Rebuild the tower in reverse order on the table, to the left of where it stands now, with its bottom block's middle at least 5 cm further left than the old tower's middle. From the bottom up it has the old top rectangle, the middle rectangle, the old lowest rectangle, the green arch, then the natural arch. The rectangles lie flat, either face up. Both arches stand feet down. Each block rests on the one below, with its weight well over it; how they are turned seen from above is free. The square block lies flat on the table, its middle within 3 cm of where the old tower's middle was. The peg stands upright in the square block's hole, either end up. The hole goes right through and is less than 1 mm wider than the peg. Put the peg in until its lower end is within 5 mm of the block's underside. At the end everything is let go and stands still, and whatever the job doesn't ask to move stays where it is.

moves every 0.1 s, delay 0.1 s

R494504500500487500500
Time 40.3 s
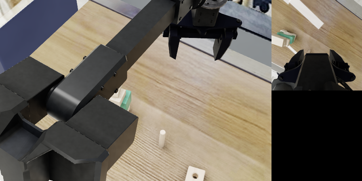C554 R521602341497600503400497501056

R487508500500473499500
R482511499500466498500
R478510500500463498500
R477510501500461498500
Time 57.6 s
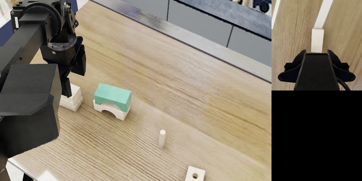C554 R472629347499600499463499407046

R541494488500499500500
R530499490
R522504492500500500500
R512513495
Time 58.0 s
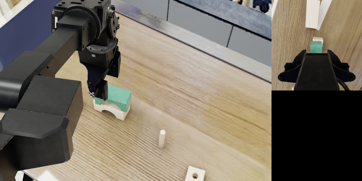C554 R487627345500600501467500406046

R506521497
R501518499
R499515498
R500507499
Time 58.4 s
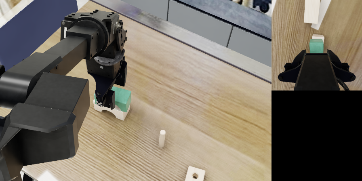C554 R489633344500600502467501406046

R500502499
hold
hold
R500500500500500500471
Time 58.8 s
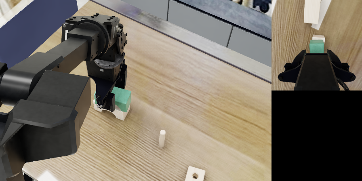C554 R489634344500600501467501406046

R500500500500500500471
R500500500499500500482
R500500500500500500489
R500500500500500501489
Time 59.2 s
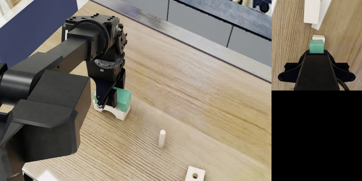C554 R489634344500600501467501406029

R500500500500500500489
R499491500
R498483501
R483478506500502500490
R469475510500504500490
R458479516502503500490
R452487516502502500490
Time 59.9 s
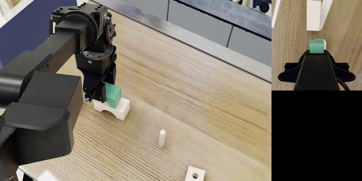C554 R483629344499600498461498408029

R458493512501502500490
R465495510500501500490
R476498507
R485504504
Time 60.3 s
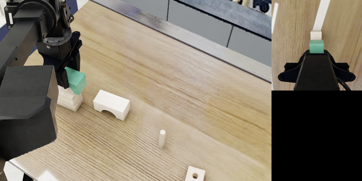C554 R469626348499600501457501410029

R492508502
R497509502
R499508502
R501506501
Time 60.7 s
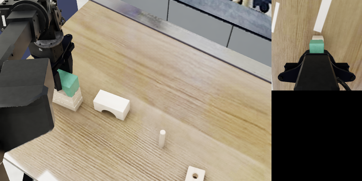C554 R467629349499600500458500409029

R501503501
hold
hold
hold
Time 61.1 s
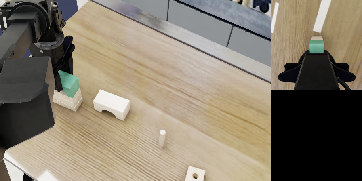C554 R467630349499600500458500409029

hold
R500500500500501500519
R500501500500501500519
R500499501500501500513
R500497500
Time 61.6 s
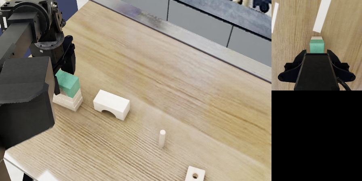C554 R467630350499600501457500409045

R500490500
R500483500
R509474497
R519468496
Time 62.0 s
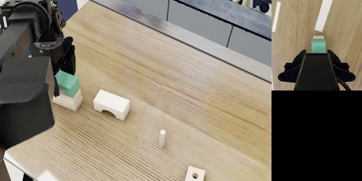C554 R467629348499600498457497410046

R532478494
R545492491
R545501490
R539504489
